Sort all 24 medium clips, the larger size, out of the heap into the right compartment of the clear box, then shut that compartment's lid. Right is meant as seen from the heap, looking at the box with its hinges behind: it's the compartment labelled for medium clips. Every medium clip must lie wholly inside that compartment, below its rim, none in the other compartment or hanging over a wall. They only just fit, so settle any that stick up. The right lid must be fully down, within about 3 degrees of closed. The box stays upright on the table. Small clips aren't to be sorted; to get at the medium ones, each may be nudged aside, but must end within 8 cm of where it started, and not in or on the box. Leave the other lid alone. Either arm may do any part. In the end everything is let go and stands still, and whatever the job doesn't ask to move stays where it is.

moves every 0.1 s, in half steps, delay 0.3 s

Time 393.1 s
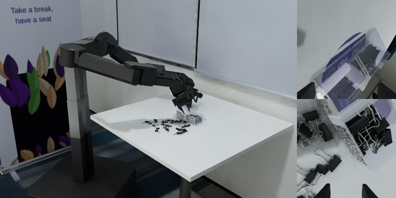C520 R556682678535592518593463505030e477604643 L574690732513556418550425456060e499646801

R483508479509534516500
R485506481509534514500
R483508477507536514500
R479508477507536514500
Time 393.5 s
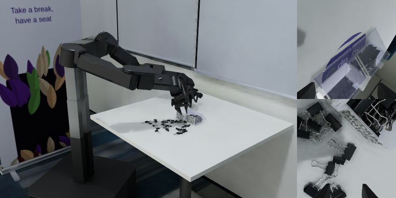C520 R552683675530594515595473482030e475609639 L574690732513556418550425456060e499646801

R477506485509532514500
R477504491509532512500
R481504489505532512500
R477504491505530512500
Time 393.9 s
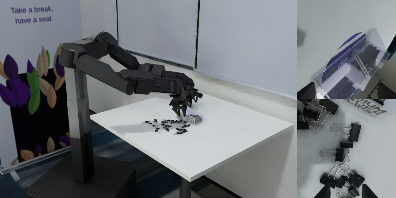C520 R548685669522597512587486452030e472614634 L574690732513556418550425456060e499646801

R481504491505534512500
R479504491505530510500
R488504497504516506500
R492506502504508504500
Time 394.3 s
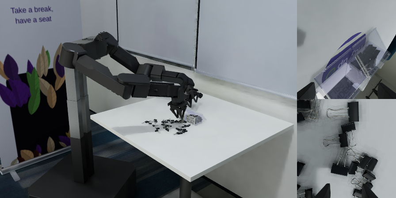C520 R545686666516598508574493433030e469618631 L574690732513556418550425456060e499646801

R496508502502510502500
R494512502502508502500
R492514504502506504500
R494512500500508504500
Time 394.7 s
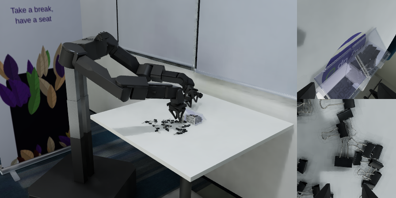C520 R543687664513599508563498422030e467621629 L574690732513556418550425456060e499646801

R498508500500508502500
R500504506e504490502
R500502506e504490502
hold
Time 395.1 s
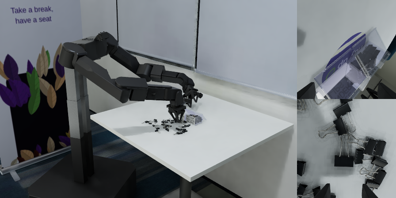C520 R542690663512599507558499419030e467622629 L574690732513556418550425456060e499646801

R504492498
R506492500
R506492500
R504492500
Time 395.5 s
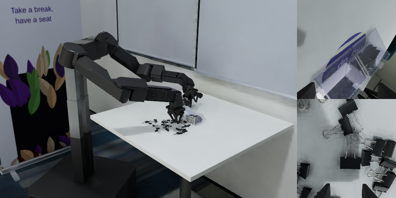C520 R541692664510599509558501419030e467622630 L574690732513556418550425456060e499646801

R504492500
R502496500
hold
hold
hold
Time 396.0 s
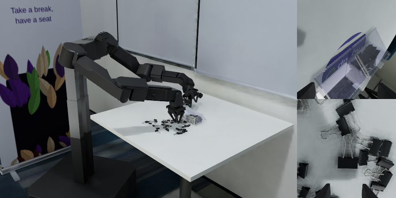C520 R541691664511599508558500419030e467622630 L574690732513556418550425456060e499646801

R508518506500498500476
R517538509500498500476
R512548507500502502489
R502548506500502504506
R496534496500502504506
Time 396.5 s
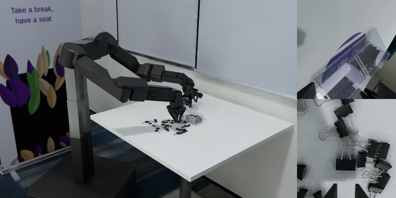C520 R543692664512599508559500419008e467622630 L574690732513556418550425456060e499646801

R490526495498502504505
R490518501
R490514505500500504505
R490514503500500504505
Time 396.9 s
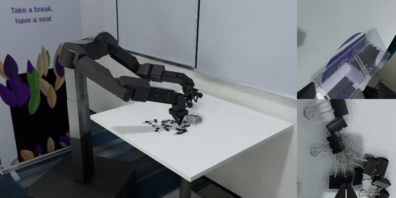C520 R545696664512599508558499419001e470623635 L574690732513556418550425456060e499646801

R492514504
R494518504
R496520504
R498518502
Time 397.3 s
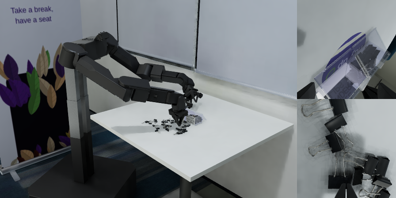C520 R545697664512599508559499419001e470623635 L574690732513556418550425456060e499646801

R498516500
R492512502
R486508507
R483506513
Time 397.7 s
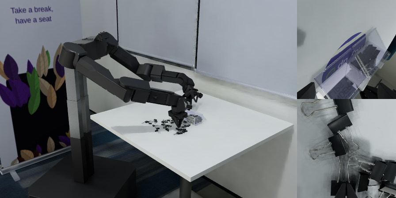C520 R544700665511599508559500419001e470624636 L574690732513556418550425456060e499646801

R483504511
R482504503
R482504503
R486504503
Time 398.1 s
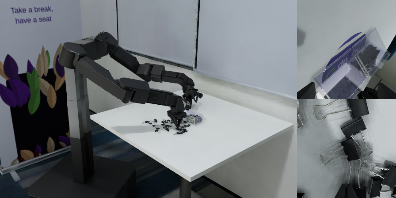C520 R543701668511599509559500419001e470625636 L574690732513556418550425456060e499646801

R492504500
R492484494
R489464491
R485444485509500487539
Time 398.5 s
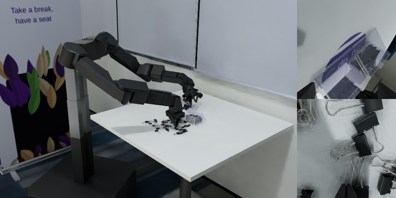C520 R541701669511599508559500419001e468626634 L574690732513556418550425456060e499646801

R483432479517500477539
R483450479517498479524
R489476491513498481505
R492496508508498492500
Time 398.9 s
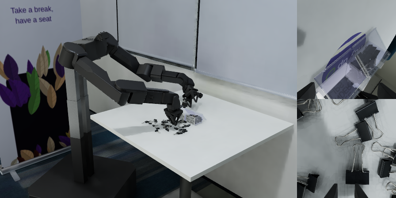C520 R538693666517598511558499419035e464626627 L574690732513556418550425456060e499646801

R491500511
R500494502
R502492500
R502492500
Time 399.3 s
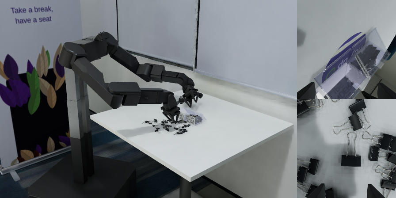C520 R536691665524595517559500419039e458626620 L574690732513556418550425456060e499646801

R502494500
R500496498
R500496498
R500498496
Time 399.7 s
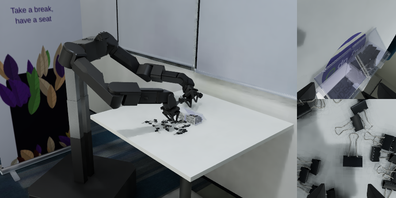C520 R536691666525595518559500419039e458626620 L574690732513556418550425456060e499646801

R500500494
R500500496
hold
hold
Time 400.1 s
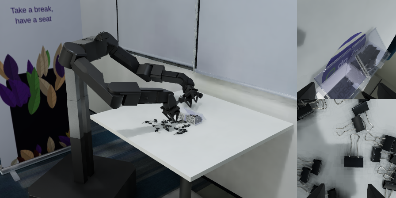C520 R536691666525595518559500419039e458626620 L574690732513556418550425456060e499646801

hold
R508512498
R514522495
R516528493
R510522501
R504520508
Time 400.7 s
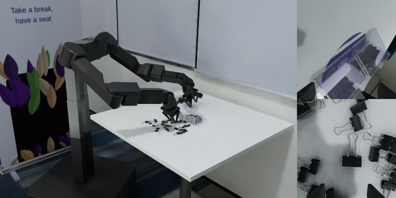C520 R537691665525595518559500419039e458626620 L574690732513556418550425456060e499646801

R502522508
R500526508
R499528512
R499530510
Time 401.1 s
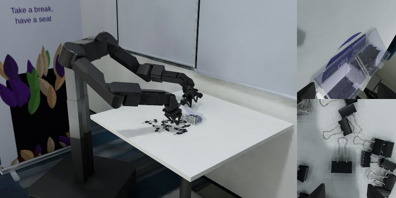C520 R539693663526595518558499418039e459627622 L574690732513556418550425456060e499646801

R499526510
R496520508
R496516508
R496514506
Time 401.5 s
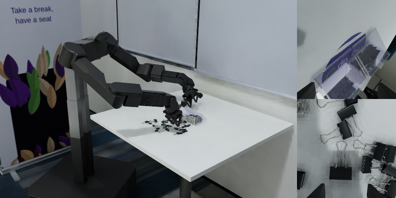C520 R540696664526595518558500419039e460628623 L574690732513556418550425456060e499646801

R496514508
R496512508
R494512508
R496510506
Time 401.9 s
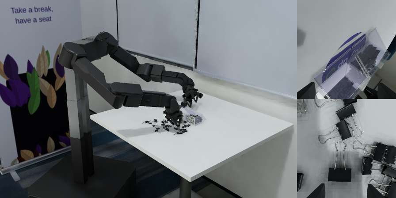C520 R540697664526595518558500418039e460628624 L574690732513556418550425456060e499646801

R498506502
hold
hold
hold
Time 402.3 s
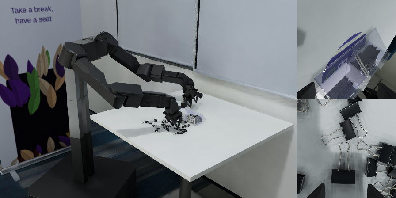C520 R540698665525595518558500419039e461628624 L574690732513556418550425456060e499646801

R500502504
R500504508
R500504508
R498504504
R500502498
hold
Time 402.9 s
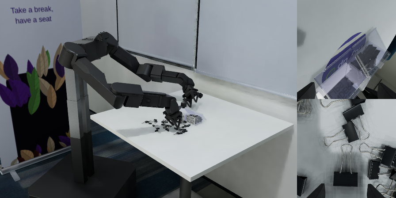C520 R540698666525595518559500419039e461628625 L574690732513556418550425456060e499646801

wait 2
R500506500
R502512500
R502518502
R502512504
R500508504
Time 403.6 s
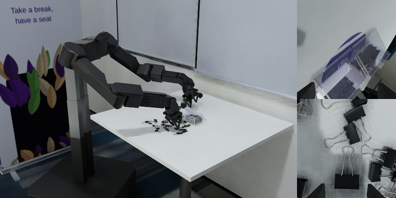C520 R540699666525595518558499419039e461629625 L574690732513556418550425456060e499646801

R502508502
R502510502
R500510504
R500506504
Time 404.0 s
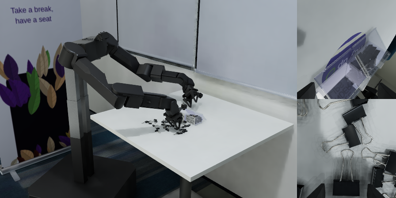C520 R541701666525595518558499419039e462630627 L574690732513556418550425456060e499646801

hold
R500500502502500500480
R500500502502498500480
R500500500502500500491
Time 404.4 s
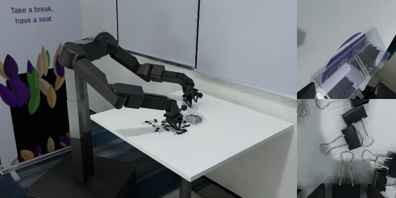C520 R541702666525595517558500419039e462630627 L574690732513556418550425456060e499646801

hold
hold
hold
R496490496500500500506
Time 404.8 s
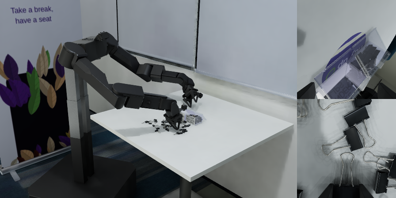C520 R541702667525595518559500419024e462630627 L574690732513556418550425456060e499646801

R494480494
R506448508506498498500
R525420515510498493500
R548424529511498489500
R562430541513498485500
R565448549513500489500
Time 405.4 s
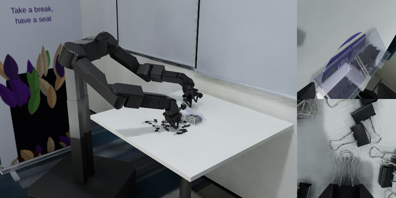C520 R540700668523595520559503419024e462629627 L574690732513556418550425456060e499646801

R538470534508498494500
R541466522506500494500
R547462521508500492500
R555458525510504491500
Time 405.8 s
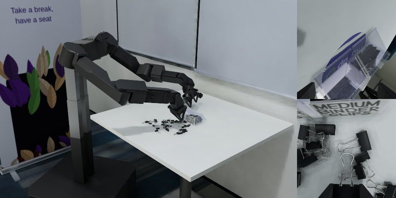C520 R549690677528592529561506421024e467625632 L574690732513556418550425456060e499646801

R544458534510500493500
R527472517506500496500
R524482503504502496500
R526486507506502494500
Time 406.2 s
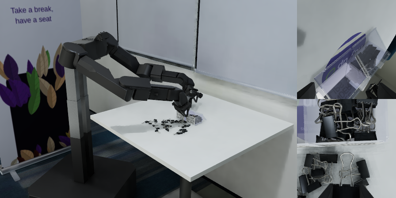C520 R556687681531589533561508421024e471623637 L574690732513556418550425456060e499646801

R527484513506502494500
R523482517
R523482511
R522482507504500496500
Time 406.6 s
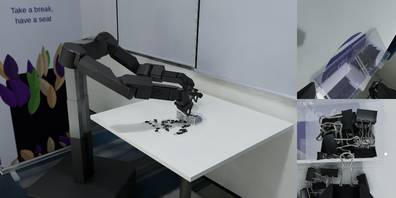C520 R560687684533587536561510421024e474622642 L574690732513556418550425456060e499646801

R522482507504500494500
R520486505
R514484503
R512482501
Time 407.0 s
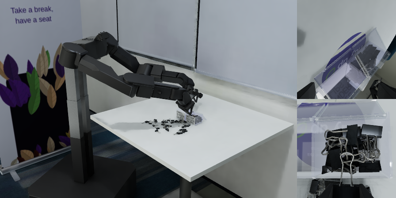C520 R562686687534586539561511422024e476621646 L574690732513556418550425456060e499646801

R510482499
R510482499
R508482502
R508482502
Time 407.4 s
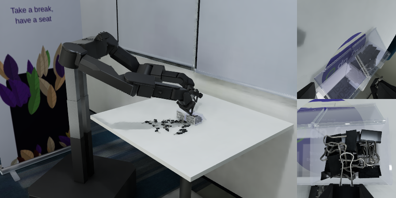C520 R563687687534585539561511421024e476621648 L574690732513556418550425456060e499646801

R506484502
R504492502
R500496504
R500498504
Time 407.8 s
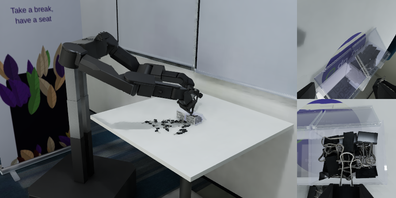C520 R564685687535585538561510421024e477620648 L574690732513556418550425456060e499646801

hold
hold
hold
R501502510493504488500
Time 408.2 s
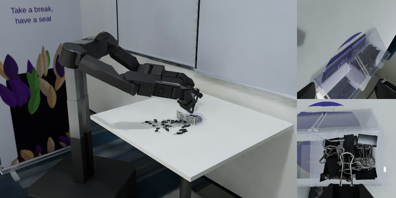C520 R564685687535585539561510422024e477620648 L574690732513556418550425456060e499646801

R499504518483510475500
R484504535482504471500
R470526540483500475500
R474524531489498489500
R481514519
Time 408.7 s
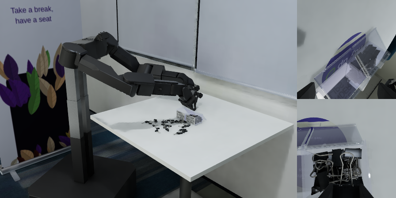C520 R568681688553581526554491416024e475622645 L574690732513556418550425456060e499646801

R492510496
R493514490
R495514490
R495512490
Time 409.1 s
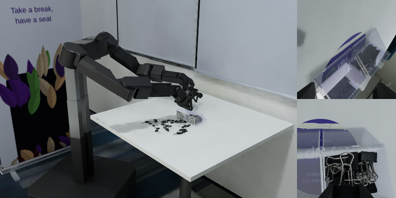C520 R565683694557579523555485418024e473626643 L574690732513556418550425456060e499646801

R497518490
R497522490
R499522490
R498522494
R496520498500500502514
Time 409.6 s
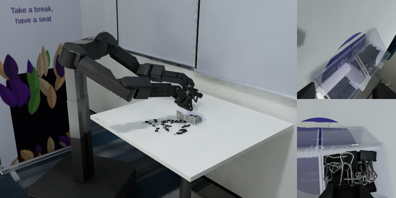C520 R565684693557579523555484418024e473626643 L574690732513556418550425456060e499646801

R496514500500500502505
R496512500
R496510500
R496504498
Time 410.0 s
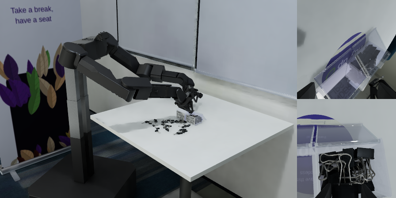C520 R565685692557579523554484417030e473626643 L574690732513556418550425456060e499646801

R494494494
R490480493
R487468489
R467478484506498506500
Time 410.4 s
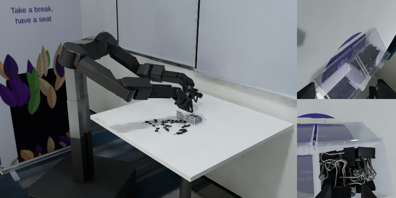C520 R565686692557579522554484417028e472627643 L574690732513556418550425456060e499646801

R455490482511496511500
R457494480509496510500
R469502488506498508500
R478510503506496506500
